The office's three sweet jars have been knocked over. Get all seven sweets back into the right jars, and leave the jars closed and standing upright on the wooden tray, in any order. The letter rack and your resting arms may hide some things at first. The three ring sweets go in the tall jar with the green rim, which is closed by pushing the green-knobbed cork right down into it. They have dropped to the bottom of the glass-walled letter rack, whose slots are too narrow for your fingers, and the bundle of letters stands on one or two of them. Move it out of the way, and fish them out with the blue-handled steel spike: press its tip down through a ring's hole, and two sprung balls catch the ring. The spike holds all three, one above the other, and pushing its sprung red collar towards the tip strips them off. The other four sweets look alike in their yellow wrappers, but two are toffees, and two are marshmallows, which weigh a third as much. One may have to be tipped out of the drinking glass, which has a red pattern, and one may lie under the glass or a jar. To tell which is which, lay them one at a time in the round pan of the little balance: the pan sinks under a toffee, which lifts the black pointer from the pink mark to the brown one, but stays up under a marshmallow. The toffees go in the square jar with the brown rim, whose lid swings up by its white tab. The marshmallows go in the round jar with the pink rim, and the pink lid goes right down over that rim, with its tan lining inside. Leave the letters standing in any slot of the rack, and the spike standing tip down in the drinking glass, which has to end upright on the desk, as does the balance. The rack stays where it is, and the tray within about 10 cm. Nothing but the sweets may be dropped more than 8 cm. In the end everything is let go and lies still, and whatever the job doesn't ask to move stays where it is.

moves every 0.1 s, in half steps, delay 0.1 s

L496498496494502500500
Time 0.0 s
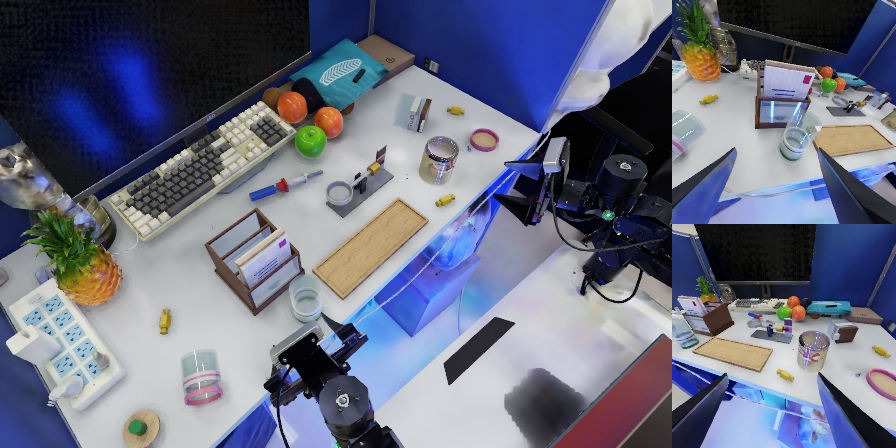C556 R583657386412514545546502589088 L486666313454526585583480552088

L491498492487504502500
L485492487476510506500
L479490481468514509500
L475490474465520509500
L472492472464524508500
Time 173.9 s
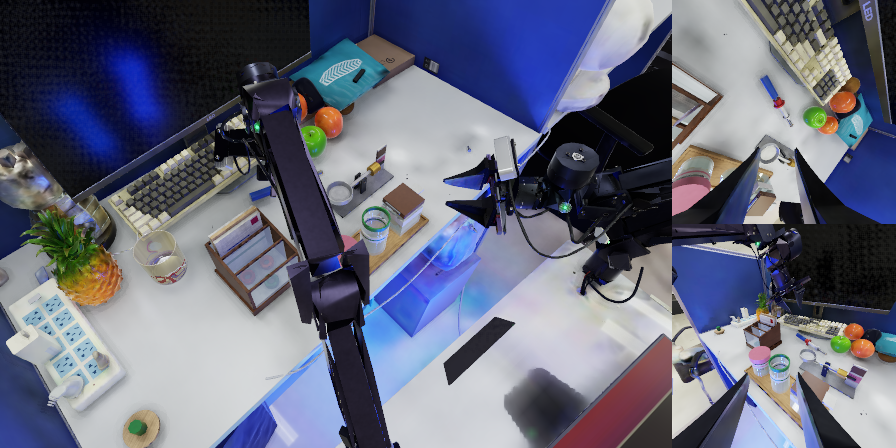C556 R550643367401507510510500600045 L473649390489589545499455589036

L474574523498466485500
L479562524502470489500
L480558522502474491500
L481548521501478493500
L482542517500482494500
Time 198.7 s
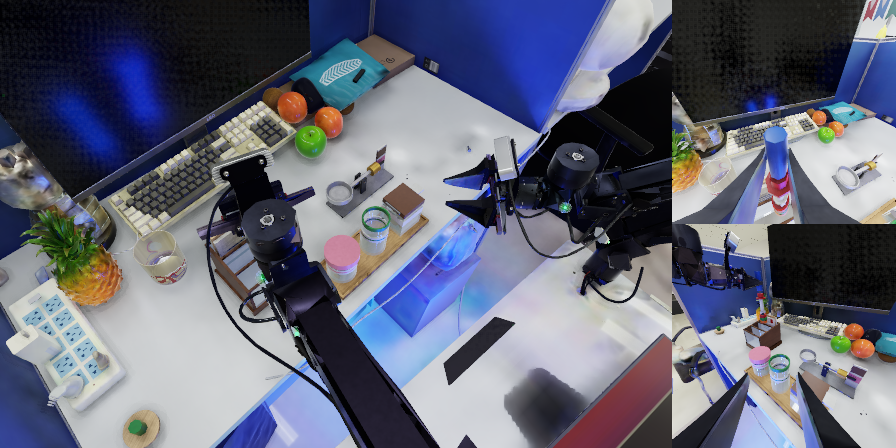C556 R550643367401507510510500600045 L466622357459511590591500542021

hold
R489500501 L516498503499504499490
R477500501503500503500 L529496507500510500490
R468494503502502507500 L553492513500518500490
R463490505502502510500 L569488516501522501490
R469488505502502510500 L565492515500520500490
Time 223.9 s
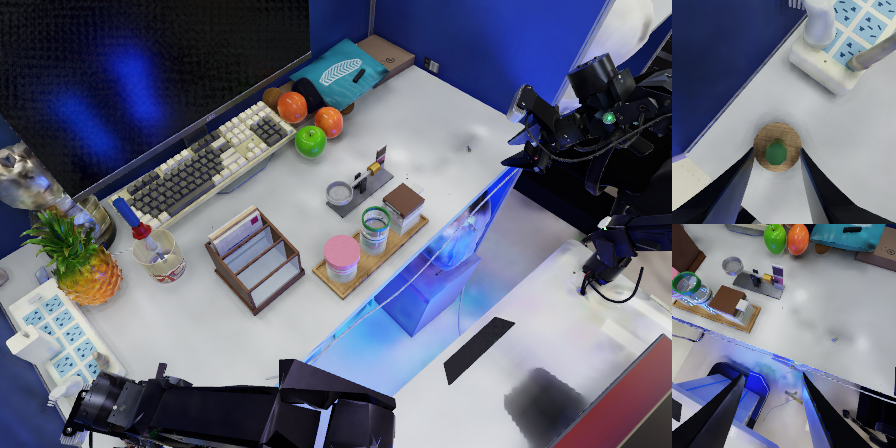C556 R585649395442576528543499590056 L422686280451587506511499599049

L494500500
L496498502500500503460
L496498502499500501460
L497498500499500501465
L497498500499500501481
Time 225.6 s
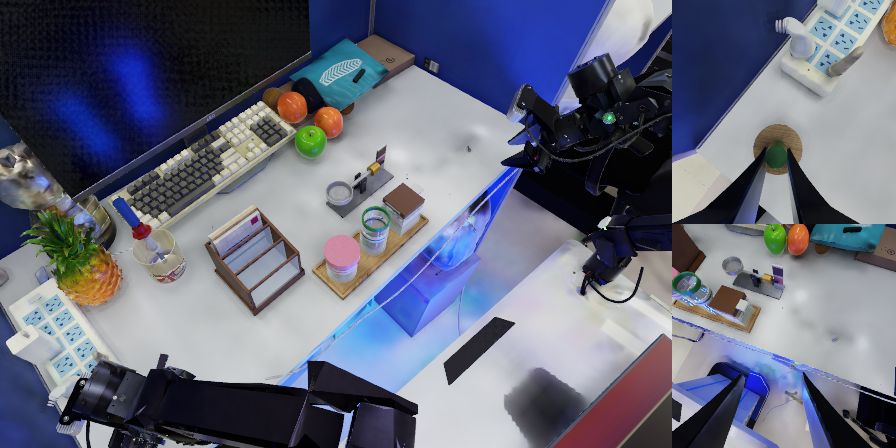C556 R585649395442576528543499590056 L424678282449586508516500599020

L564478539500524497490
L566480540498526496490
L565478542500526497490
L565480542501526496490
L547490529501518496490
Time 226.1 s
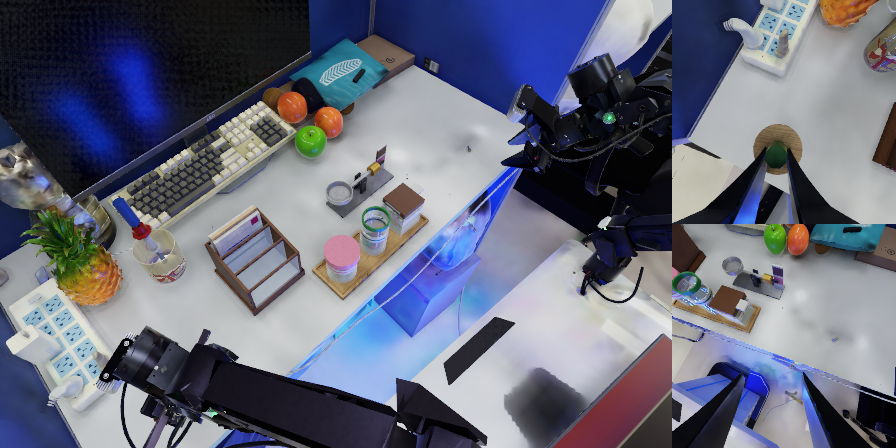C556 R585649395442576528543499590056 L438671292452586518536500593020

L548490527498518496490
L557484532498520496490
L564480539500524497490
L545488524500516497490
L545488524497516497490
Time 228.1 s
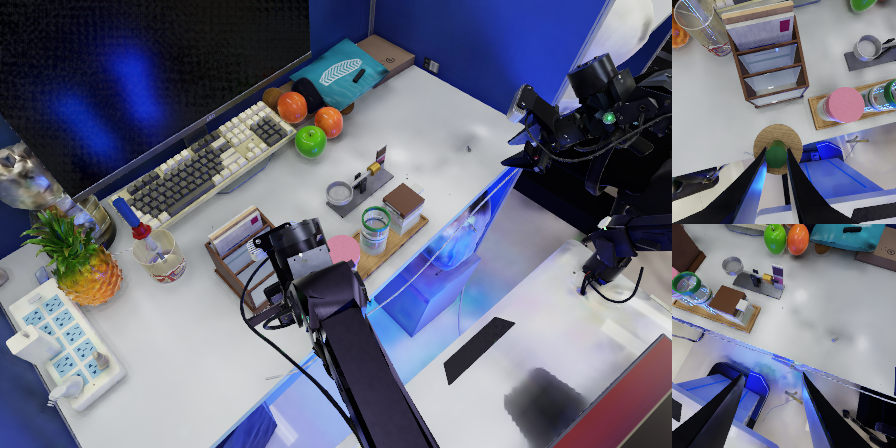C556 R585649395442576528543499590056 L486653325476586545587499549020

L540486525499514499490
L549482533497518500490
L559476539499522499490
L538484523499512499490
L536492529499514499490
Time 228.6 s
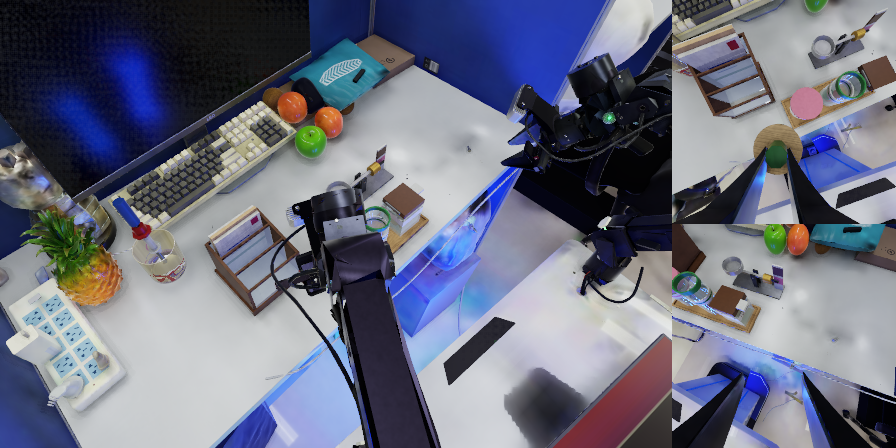C556 R585649395442576528543499590056 L498648333483586548594499534020

L541496544497518500490
L550494555500524500490
L544498561503524500490
L542504567503524500490
L539508570500524500490
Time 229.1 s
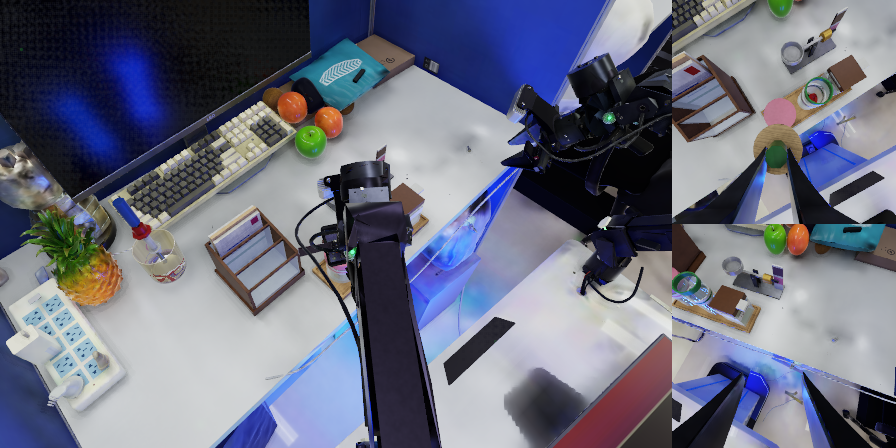C556 R585649395442576528543499590056 L508648345491587549598500519020

L527504548501516499490
L527504548503516500490
L533506556503520500490
L537508563503522500490
L527506548501518499490
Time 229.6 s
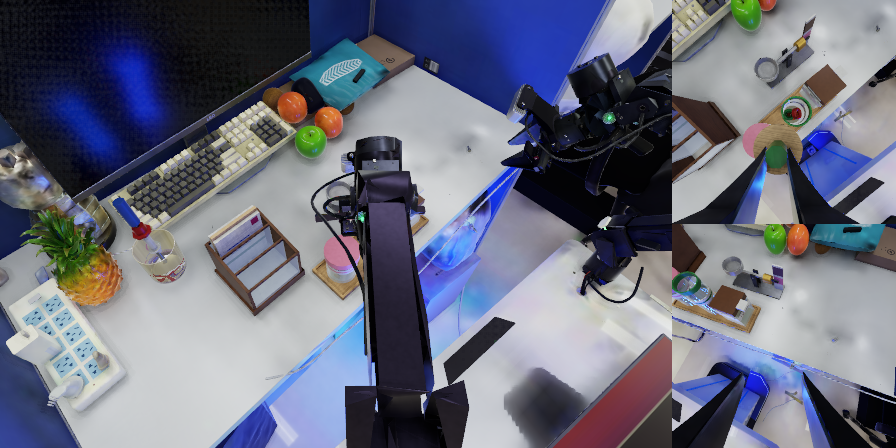C556 R585649395442576528543499590056 L515651358499587550600500503020

L522506538501514499490
L519508533501512499490
L519508527501510499490
L516506525501508499490
L514504520501508499490
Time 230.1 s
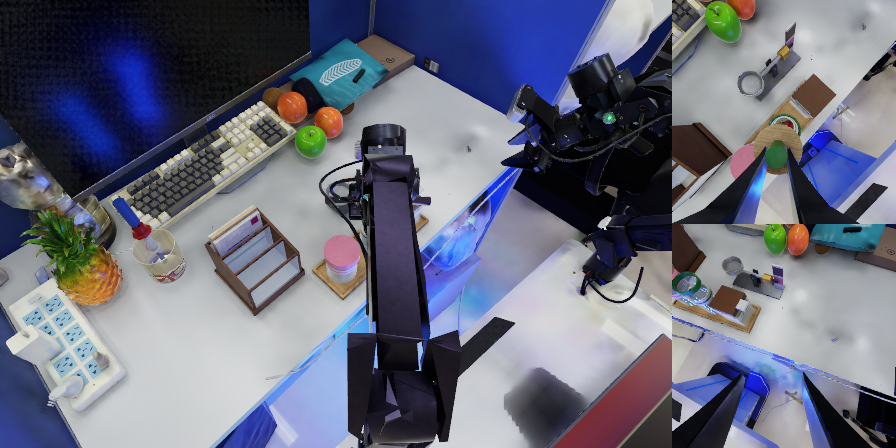C556 R585649395442576528543499590056 L520653366503587550600500494020

L511504518501506499490
L509502514501506499490
L509504511
L508508509
L508510509
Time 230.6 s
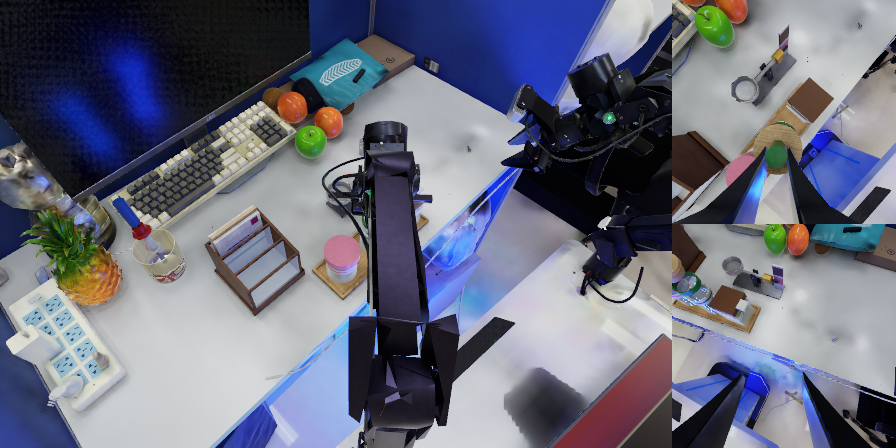C556 R585649395442576528543499590056 L521655369505586550599500490020

L506508505
L504504501
hold
hold
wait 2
L501502501
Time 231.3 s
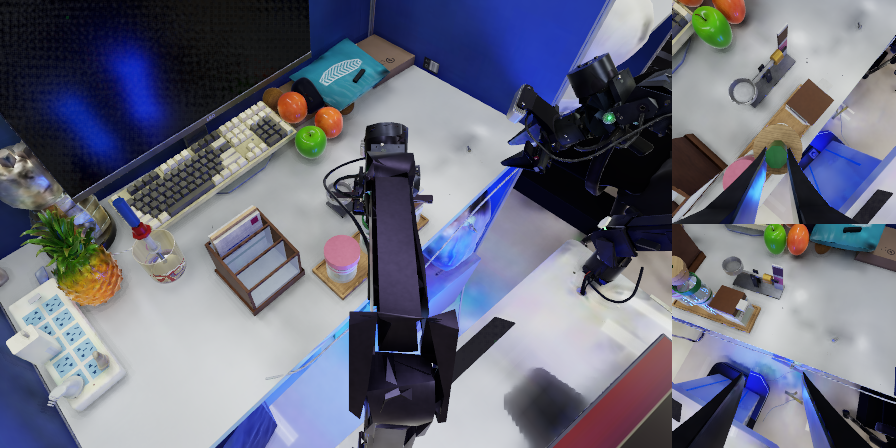C556 R585649395442576528543499590056 L522656369506586550599500490020

L501504501
L501508501
L500512500
L499512501
L500512503
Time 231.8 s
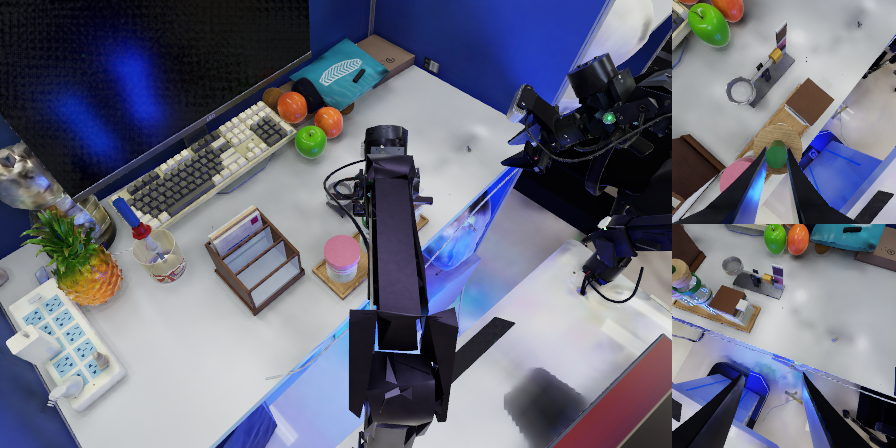C556 R585649395442576528543499590056 L522658369506586550599499489020

L500510503
L500512500
L500512500
L499514499
L499512501
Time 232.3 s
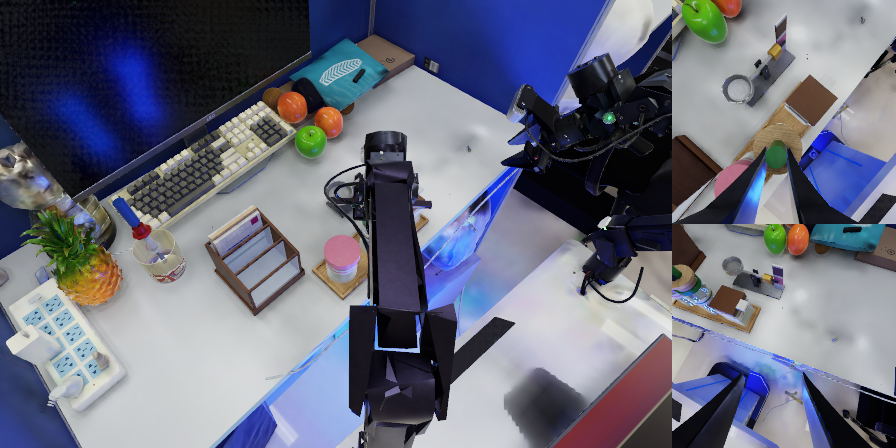C556 R585649395442576528543499590056 L522660369506586550599499489020

L500512500
L500512500
L500508500
hold
hold
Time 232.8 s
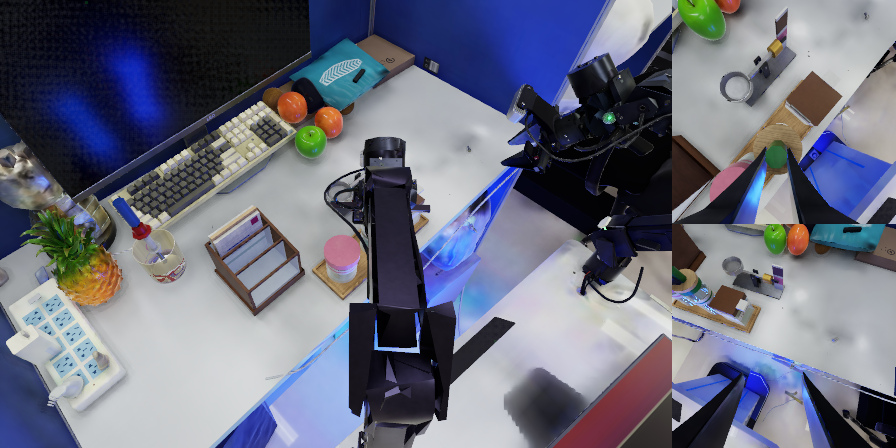C556 R585649395442576528543499590056 L522663369506586550599499489020

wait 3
L500502500500500500518
L500502500499500501518
L500500500499500501515
hold
hold
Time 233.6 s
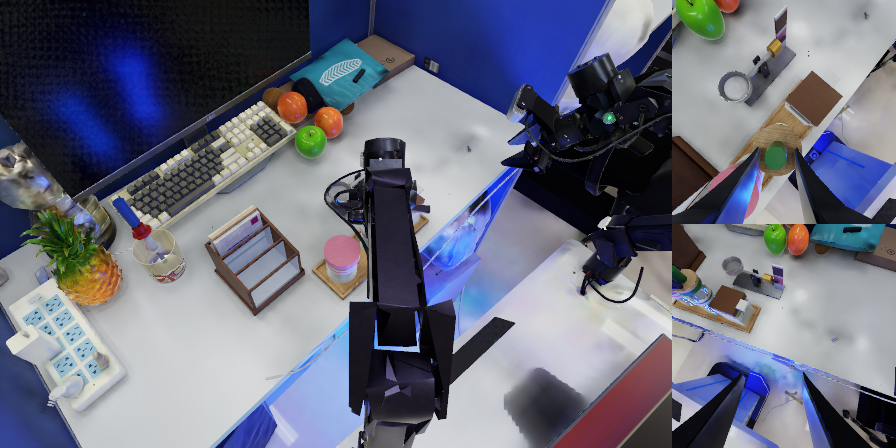C556 R585649395442576528543499590056 L522663369506586550599499489037

hold
hold
hold
hold
hold
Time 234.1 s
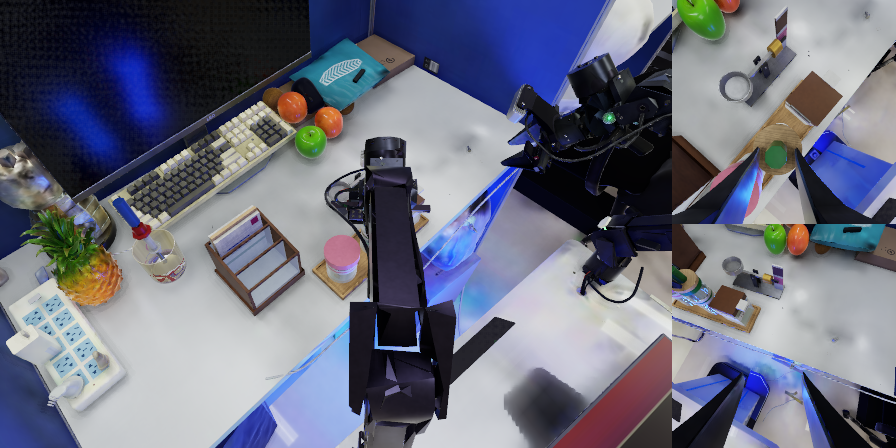C556 R585649395442576528543499590056 L522663369506586550599500489037

L498490493
L499478486
L490462464501496499500
L479450446504492498500
L465466434504486501500
L459484431504482501500
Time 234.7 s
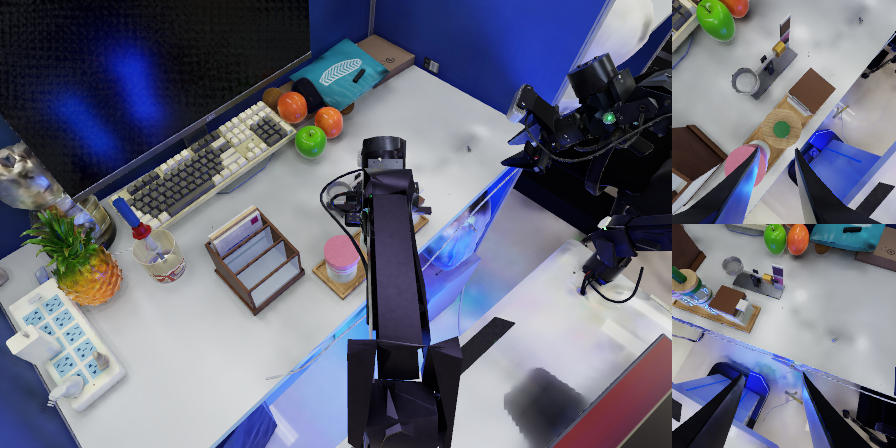C556 R585649395442576528543499590056 L519656362504585552600500492037

L458492433503480500500
L474494460503488500500
L475496459504488498500
L466498445504484498500
L458490436506480500500
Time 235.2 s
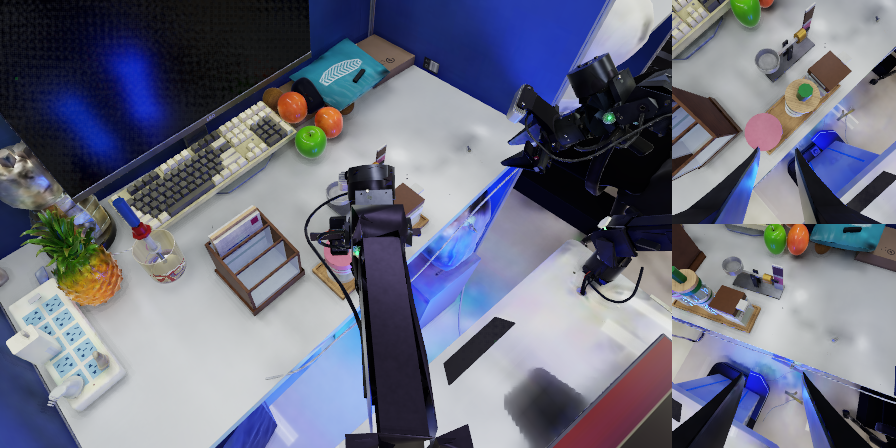C556 R585649395442576528543499590056 L512653349498584554600501503037

L471496458504486501500
L472498456503486500500
L466498445504484498500
L458494436506482500500
L473498455504488498500
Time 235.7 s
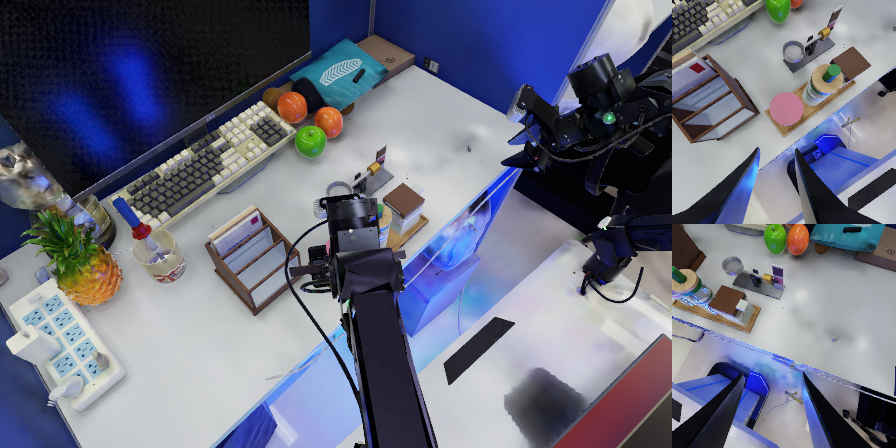C556 R585649395442576528543499590056 L503651336489581557599502516037

L475500456504488498500
L470498446504486498500
L462496434506484500500
L476500455503490500500
L481500461501492499500
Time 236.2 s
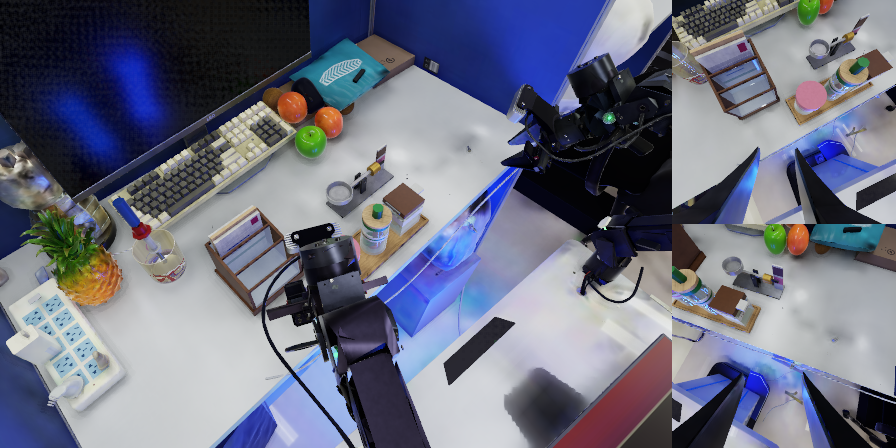C556 R585649395442576528543499590056 L495649323481578559596501529037

L479500460501492499500
L478500459503492500500
L484502467501494499500
L489502474501496499500
L493502483
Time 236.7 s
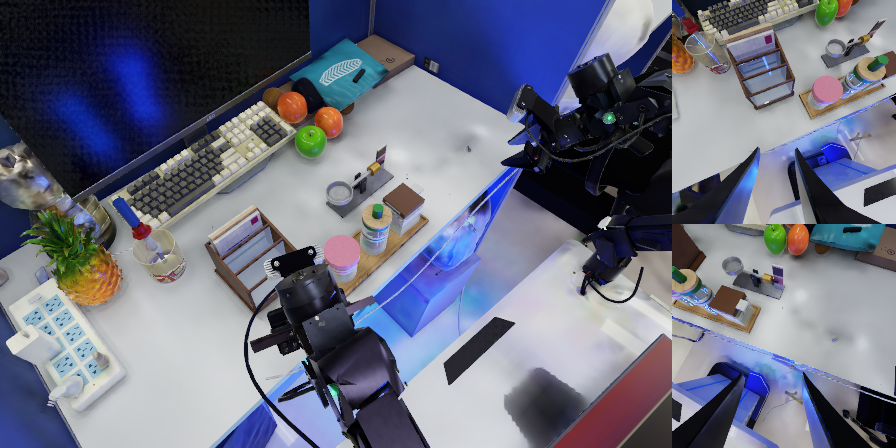C556 R585649395442576528543499590056 L489648314476577559593501536037

L496504486501498499500
L495504488
L495502488503498497500
L495502488
L497502489501498499500
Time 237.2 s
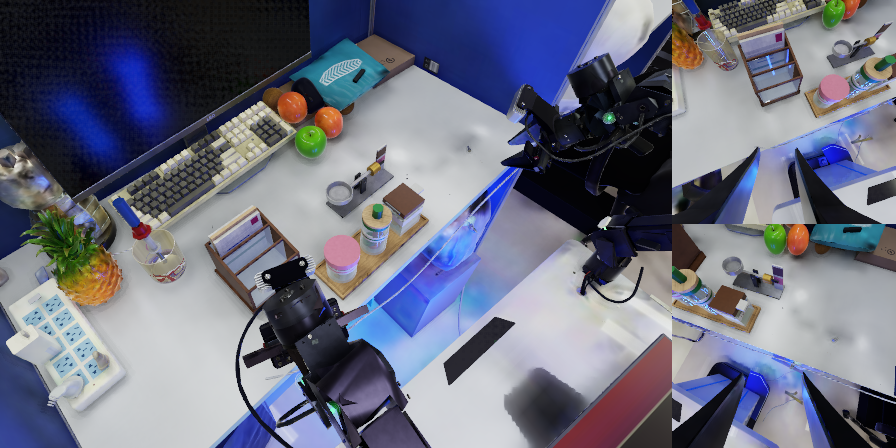C556 R585649395442576528543499590056 L487648310474576560592501539037

L498504490
L500504494
L501504499
L503504503
L503504503
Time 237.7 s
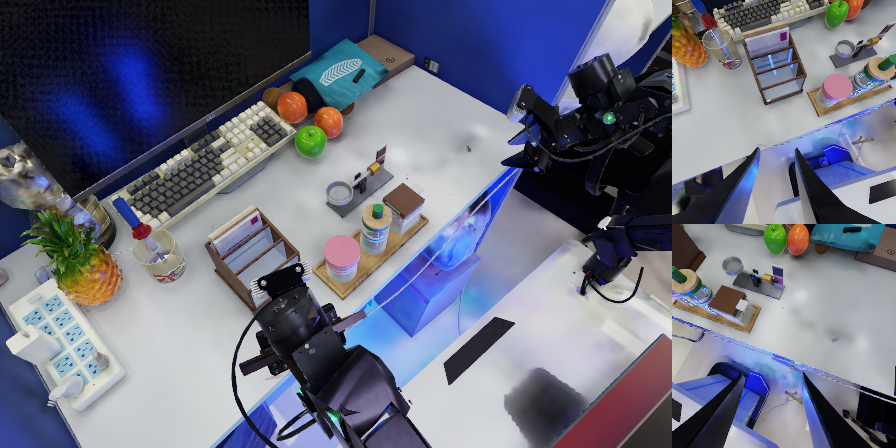C556 R585649395442576528543499590056 L486647309473576559592501540037

L503502503
L501502501
hold
hold
hold
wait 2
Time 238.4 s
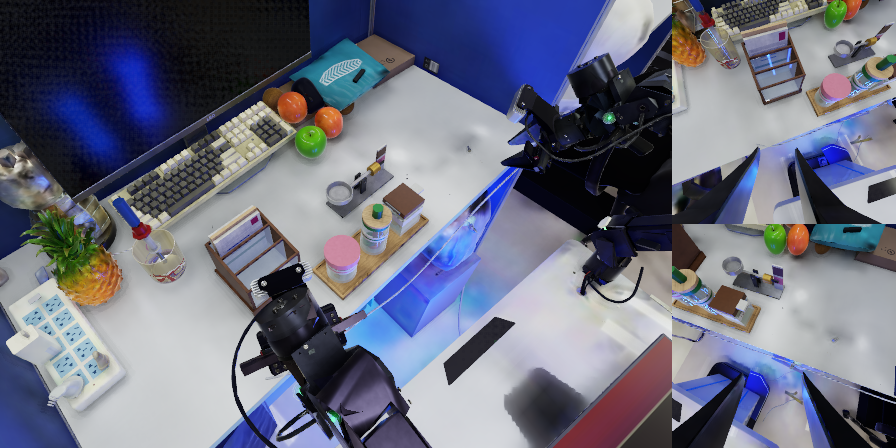C556 R585649395442576528543499590056 L486648309474576560592500540037

hold
hold
hold
hold
hold
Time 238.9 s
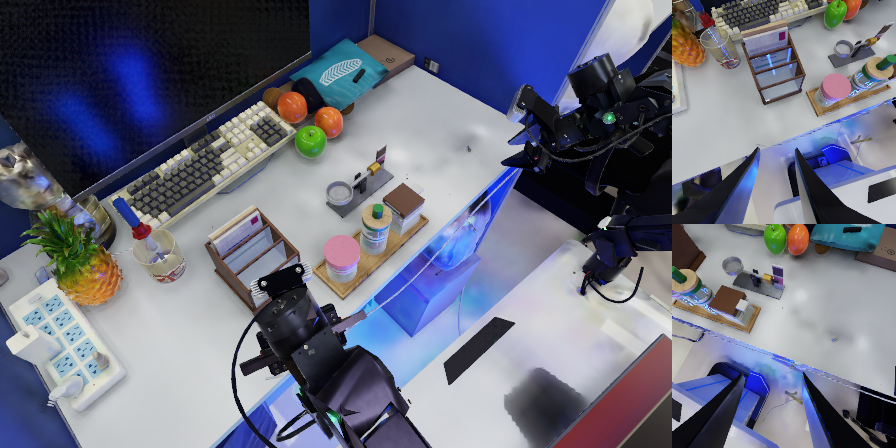C556 R585649395442576528543499590056 L486648309474576560592500540037

done
